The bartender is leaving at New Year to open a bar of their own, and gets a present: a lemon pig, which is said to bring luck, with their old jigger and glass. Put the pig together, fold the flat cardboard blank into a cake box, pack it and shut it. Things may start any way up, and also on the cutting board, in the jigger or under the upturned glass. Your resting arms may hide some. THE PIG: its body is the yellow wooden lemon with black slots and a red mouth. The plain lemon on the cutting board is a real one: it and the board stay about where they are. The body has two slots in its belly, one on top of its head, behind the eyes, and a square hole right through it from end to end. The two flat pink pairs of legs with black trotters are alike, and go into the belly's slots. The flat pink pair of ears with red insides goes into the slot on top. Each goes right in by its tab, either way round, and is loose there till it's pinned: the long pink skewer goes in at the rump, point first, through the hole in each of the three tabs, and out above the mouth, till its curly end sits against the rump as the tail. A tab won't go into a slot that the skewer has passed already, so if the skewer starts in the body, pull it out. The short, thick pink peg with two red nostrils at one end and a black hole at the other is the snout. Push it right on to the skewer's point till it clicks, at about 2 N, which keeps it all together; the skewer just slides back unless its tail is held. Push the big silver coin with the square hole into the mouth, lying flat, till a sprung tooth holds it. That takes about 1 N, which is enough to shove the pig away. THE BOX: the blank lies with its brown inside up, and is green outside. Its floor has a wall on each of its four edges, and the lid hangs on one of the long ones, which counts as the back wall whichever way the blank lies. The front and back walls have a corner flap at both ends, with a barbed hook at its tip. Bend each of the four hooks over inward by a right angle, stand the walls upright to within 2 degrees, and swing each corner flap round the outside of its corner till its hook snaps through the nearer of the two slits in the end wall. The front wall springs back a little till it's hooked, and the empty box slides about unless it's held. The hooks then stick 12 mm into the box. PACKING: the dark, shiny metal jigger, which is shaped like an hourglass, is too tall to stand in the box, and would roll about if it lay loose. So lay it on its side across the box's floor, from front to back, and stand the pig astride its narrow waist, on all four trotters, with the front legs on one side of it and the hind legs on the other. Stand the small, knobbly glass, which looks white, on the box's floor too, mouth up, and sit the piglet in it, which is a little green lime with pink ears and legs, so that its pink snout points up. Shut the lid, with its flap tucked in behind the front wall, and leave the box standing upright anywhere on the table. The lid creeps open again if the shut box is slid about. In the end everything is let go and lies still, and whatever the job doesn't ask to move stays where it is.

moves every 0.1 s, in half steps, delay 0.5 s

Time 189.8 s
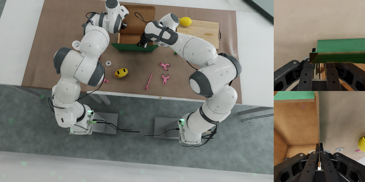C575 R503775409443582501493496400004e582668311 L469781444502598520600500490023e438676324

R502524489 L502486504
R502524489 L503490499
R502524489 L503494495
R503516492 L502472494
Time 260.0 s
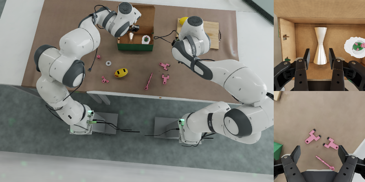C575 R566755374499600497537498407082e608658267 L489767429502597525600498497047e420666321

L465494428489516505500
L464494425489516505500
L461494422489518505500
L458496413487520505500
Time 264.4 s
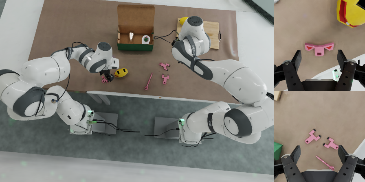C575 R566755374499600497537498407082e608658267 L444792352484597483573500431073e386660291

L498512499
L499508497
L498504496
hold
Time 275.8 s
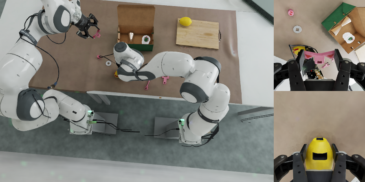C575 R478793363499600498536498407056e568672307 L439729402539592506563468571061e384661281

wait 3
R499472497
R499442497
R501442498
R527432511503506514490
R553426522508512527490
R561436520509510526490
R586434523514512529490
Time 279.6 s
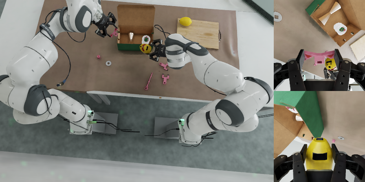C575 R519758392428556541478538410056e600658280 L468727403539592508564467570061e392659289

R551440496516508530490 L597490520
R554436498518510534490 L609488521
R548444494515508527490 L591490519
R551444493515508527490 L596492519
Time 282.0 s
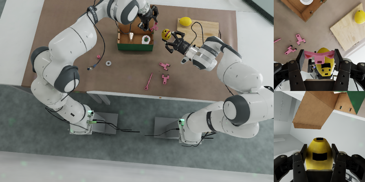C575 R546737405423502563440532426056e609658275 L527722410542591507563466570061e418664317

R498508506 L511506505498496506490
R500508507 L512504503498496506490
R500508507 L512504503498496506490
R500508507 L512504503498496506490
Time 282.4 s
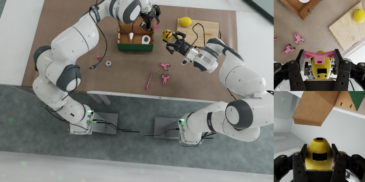C575 R546734402423500564440532427056e611658271 L529722410541591507563466570061e419665318

R498506506 L509504504
R497506508 L507502505
R497506508
R497504508 L496498502
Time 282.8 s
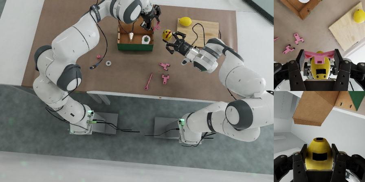C575 R546734402423500564440532427056e611658271 L530722410541591507563467570061e420666319

R498502506 L496498499
R498498506 L494498498
R498496506 L494500498
R498496503 L494500498
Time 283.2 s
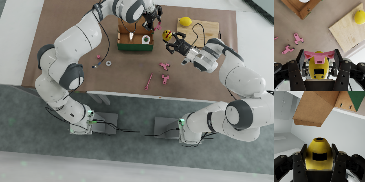C575 R546735402423501564440532427056e611658271 L532722410539592507562469571061e422667320

L494500498
L495500497
L495500497
L496500495
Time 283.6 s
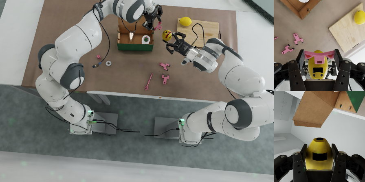C575 R546735403423501564440532427056e610658272 L532722411539592507563469571061e422667321

L496500495
L501500491
L508500488498502499490
L509500487
L511500488497502498490
L511500488
L512500489
L515498489
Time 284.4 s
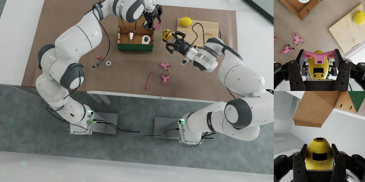C575 R546735403423501564440532427056e610658272 L532722411539592507562469572061e422667321

L512498489
L510498492
L508498496
L507498497
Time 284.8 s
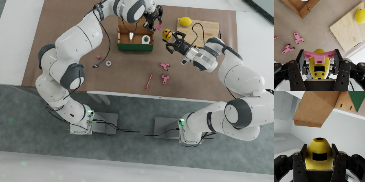C575 R546735403423501564440532427056e610658272 L533722409538592506563469571061e422667320

L507498497
L507500497
L507498497
L507498497
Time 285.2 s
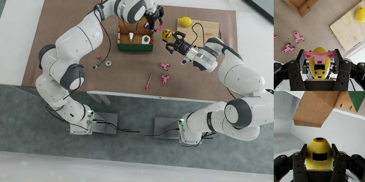C575 R546735403423501564440532427056e610658272 L534722408538592506563469571061e422667320

L507498497
L507498497
L506500499
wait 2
L499500504
L499500504
L499500504
hold
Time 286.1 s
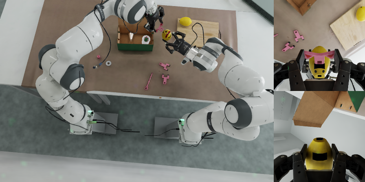C575 R546735403423501564440532427056e610658272 L534722408539592505563469571061e422667320

hold
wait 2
L503500499
L504502498500500500490
L505500496
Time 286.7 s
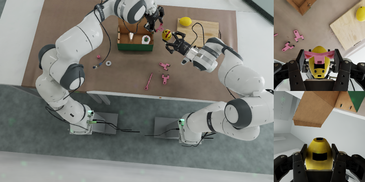C575 R546735403423501564440532427056e610658272 L534722408539592505563469572061e422667320

L507500497
L507502497
L508502496
L508502496
L508502496
L507502497
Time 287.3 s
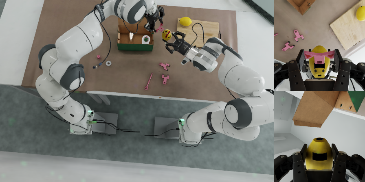C575 R546735403423501564440532427056e610658272 L534722408539592505563469571061e422667320

L506502499
L504502501
L504502501
L504502501
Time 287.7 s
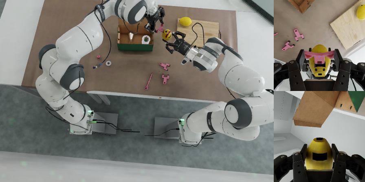C575 R546735403423501564440532427056e610658272 L535722407540592504563469571061e422667320

L504502501
L504502501
hold
hold
hold
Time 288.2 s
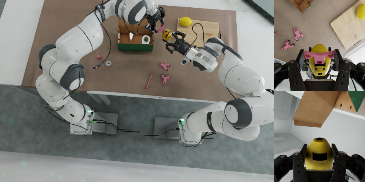C575 R546735403423501564440532427056e610658272 L535722406540592504563469571061e422667320

L498498503
L497500505
L495500504
L495502504
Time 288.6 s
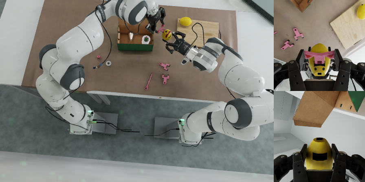C575 R546735403423501564440532427056e610658272 L536722406540592504563469572061e423667320

L496502502
hold
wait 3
L503500495
L508500491
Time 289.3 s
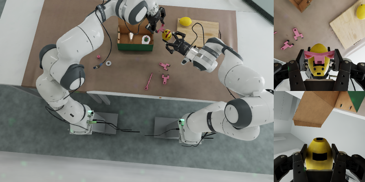C575 R546735403423501564440532427056e610658272 L536722407540592505562469572061e423667320

L513500487
L517500485498500499490
L514498490
L514498490
L516498491
L513500492
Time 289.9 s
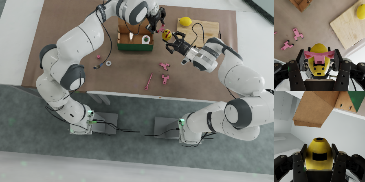C575 R546735403423501564440532427056e610658272 L537722406539592505563469572061e423667320

L516500491
L516500491
L512498493
L509498497
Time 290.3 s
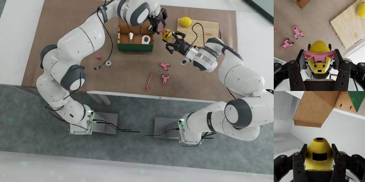C575 R546735403423501564440532427056e610658272 L538722404539592504563470572061e424667320

L506498499
L504500501
L504500501
L504500501
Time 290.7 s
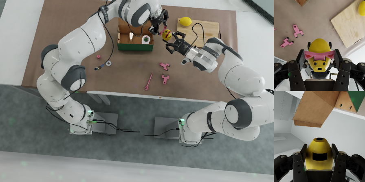C575 R546735403423501564440532427056e610658272 L540722403539592504563470572061e424667320

L504500501
L503500499
hold
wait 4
L499500502500502500514
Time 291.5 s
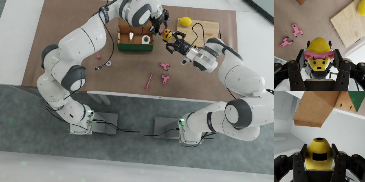C575 R546735403423501564440532427056e610658272 L541722402540592504563470572061e424668320

L499500502500502500513
L499500502500502500513
L499500502500502500508
hold
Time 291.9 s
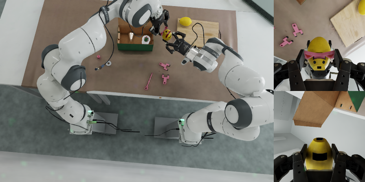C575 R546735403423501564440532427056e610658272 L541722402540592504563470572061e424668320

hold
hold
hold
hold
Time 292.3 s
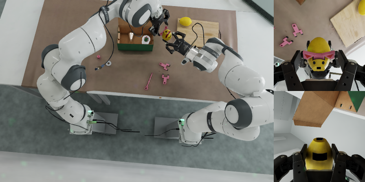C575 R546735403423501564440532427056e610658272 L541722403540592504562470572074e424668320

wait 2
L486474500
L473448501
L470446501
L467458499512508496500
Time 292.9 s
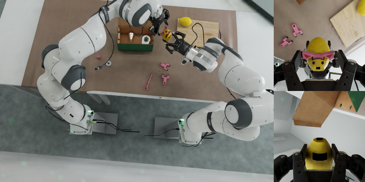C575 R546735403423501564440532427056e610658272 L541722403540592504563469572074e424668320

L466478494524518493500
L464494490534524489500
L458504483540528488500
R499500494501486498490 L450510478541528487504
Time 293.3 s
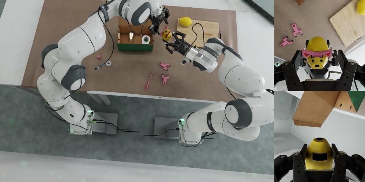C575 R546735403423501564440532427056e610658272 L540719403540592504563469571074e424668320

R495502487504474498490 L445510474541528487500
R494502484505466496490 L443510473539528485506
R498504489504462498490 L442510472539528485500
R497510493502462497490 L442510475540528484500
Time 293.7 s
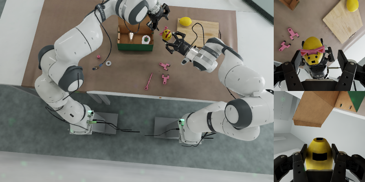C575 R546735403423501564440532427056e610658272 L539714406545589511568458560074e421666318

R496516499501460496490 L444508476542526485500
R496522509498472496490 L443510478542526485500
R498526518495482497490 L443508478542526485500
R498526521492490497490 L444508476542526485500
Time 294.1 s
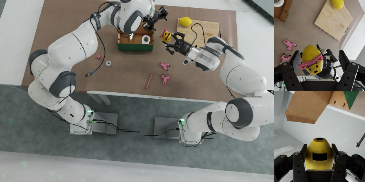C575 R544733399416500554450536421056e611658272 L536715406553582522573443537078e415662311

R500522517492494497490 L445508477541526487500
R501518516494496498490 L445508477541526487500
R503516514494496498490 L447508478541526487500
R503514514494496498490 L449508479542526485500
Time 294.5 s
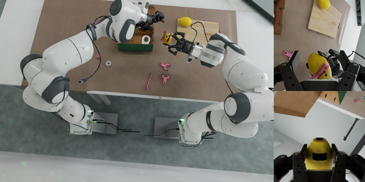C575 R544732395408499539464540416056e610658276 L533715406564571529572431511079e410660305

R504512512 L450510478540524484500
R502508508 L453512477540526484500
R499504504 L454514476542526485500
L463514472542528485500
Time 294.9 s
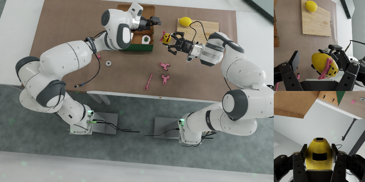C575 R543733396407500537466540415056e609658279 L530716405574559532566426484079e407660302

R499496497 L469514471540530484500
R501494496 L476514471539530485500
R501494496 L479516474537528484500
R501494496 L483516476537528484500
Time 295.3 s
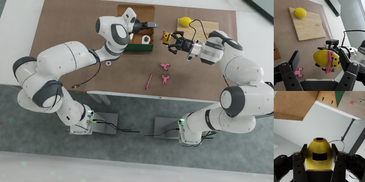C575 R544735398407501536467538413056e608658282 L527717405583546532556428459079e404659302

R501494496 L486518481537528484500
R501494496 L489522488537526484500
R501494496 L493526493537526484500
R501494496 L495528497537524484500
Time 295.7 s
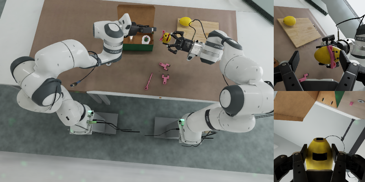C575 R544736398407502536468538413056e607658283 L527718403591533526542437434079e403659303

R501494496 L498528499537524484500
R501496496 L500526500536524483500
R501498496 L503522502536526483500
R501502496 L505520506537526484500
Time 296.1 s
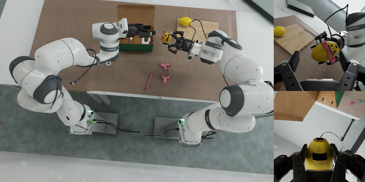C575 R544736398407502536468538413056e607658283 L528719400597521516524452416079e403660304

R501504496 L510520510539526485500
R499504497 L512522508541526487500
R499504497 L513524509541528487500
R499504497 L512524508541528489500
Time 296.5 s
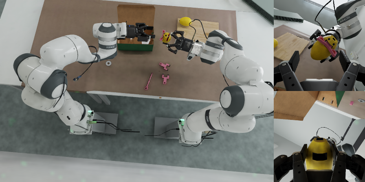C575 R544735398407501536468538413056e607658282 L529722398599511503506469405079e407661309

L510524510541528489500
L510524510541528489500
L512522508542530488500
L513522509542530488500
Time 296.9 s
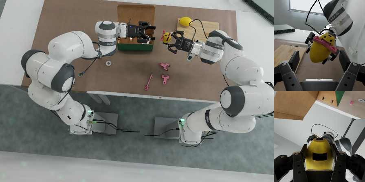C575 R544735398406501535468538413056e608658282 L532723398599502490490490401079e413663315

L513522509542530488500
L507520512529520493500
L502514511517512497500
L496508509507504500500
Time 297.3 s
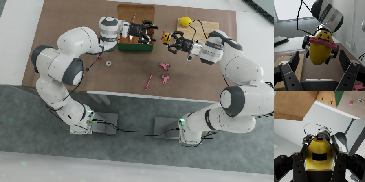C575 R544735398406501535468538413056e608658282 L534725397597499475475513404079e420667323

L491504506
L488502504
L486502503
L506502495
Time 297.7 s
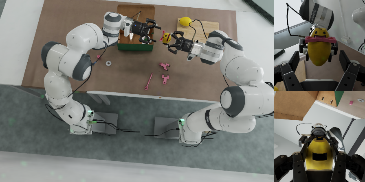C575 R544735398407501535468538413056e608658282 L537728397592499462464532412079e425672329

L527500485
L530500484
L542500480
L547502484
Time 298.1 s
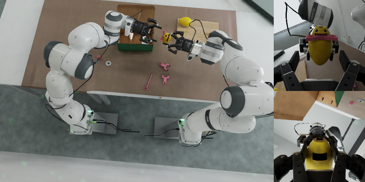C575 R544735398407501536467538413056e608658282 L538728398592499461463534414079e427673331

L551502486
L542502492
L539500495
L536500500498494499500
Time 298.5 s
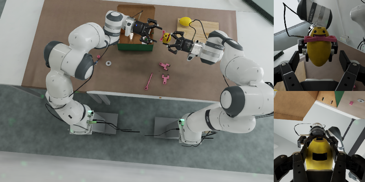C575 R544735398407501536467538413056e608658282 L539728397591500459462535414079e427673330

L536500500497494498500
L536500500497494498500
L538500502497494498500
L538500502496492499500
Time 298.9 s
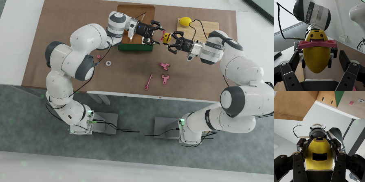C575 R544735398407501536467538413056e608658282 L543728393591501458461535415079e428673330

L535500502496492499500
L529500503496492499500
L524500504496494499500
L522498507496494499500
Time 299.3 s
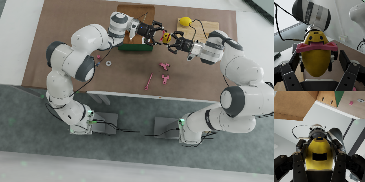C575 R544735398407501536467538413056e608658282 L545728392591501458460536415079e429674330

L519498508496494499500
L519498508496494499500
L519500508496494499500
L517500504496494499500
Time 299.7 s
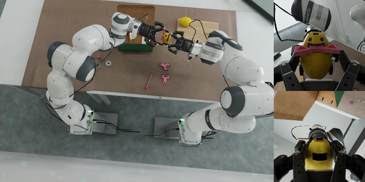C575 R544735398407501536467538413056e608658282 L548729391591501458460536415079e429674329

L512500503
L506500502
hold
hold
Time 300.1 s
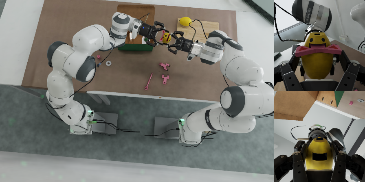C575 R544735398407501536468538413056e608658282 L548728392591501459461536415079e430674329

hold
hold
hold
hold
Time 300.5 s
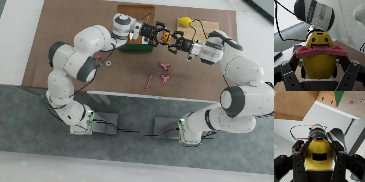C575 R544735398407501536467538413056e608658282 L550729392592500460463535414079e430674329

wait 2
L497498501500500500460
L497498501500500500460
L497498501500500500460
L497498501500500500460
L497498501500500500460
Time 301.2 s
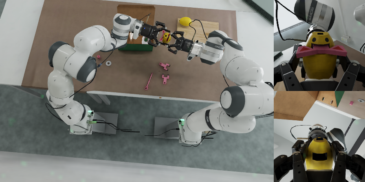C575 R544735398407501536467538413056e608658282 L550729392592500460463534414079e430674329

L497498501500500500460
L497498501500500500460
hold
hold
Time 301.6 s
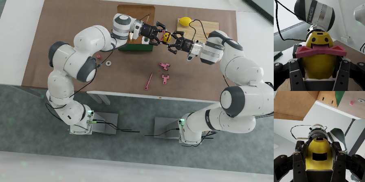C575 R544735398407501536467538413056e608658282 L550729392592500460463534414059e430674329

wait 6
R500500500500500500521
R498500499500500500521
R500500500500500500521
R501500498500500500513
L503498492
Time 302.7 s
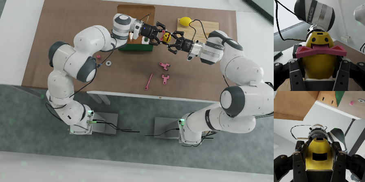C575 R544735398407501536467538413056e608658282 L550729392592500460463534414059e430674329

R504500501 L505498489
R504500501 L505500489
R504500501 L505500489
R504500501 L504500491
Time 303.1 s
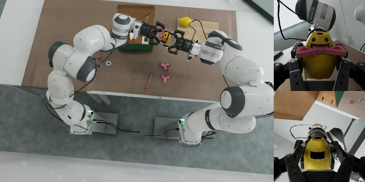C575 R543735398407501536467538413076e608658282 L550729393592500461463534413059e430674329

R504500501 L503500492
R504500501 L501500496
R533500491
R560500480
R575500471
